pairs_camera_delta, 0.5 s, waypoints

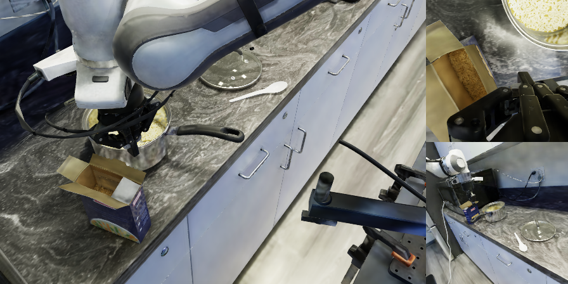R -138 11 734, 2 67 74, 72 -52 45, 0. Camera 699, 0 -67 -75

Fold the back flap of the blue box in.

position x=-8 y=+9 z=+8 rotation rx=+0.3 ry=-0.8 rz=+0.6
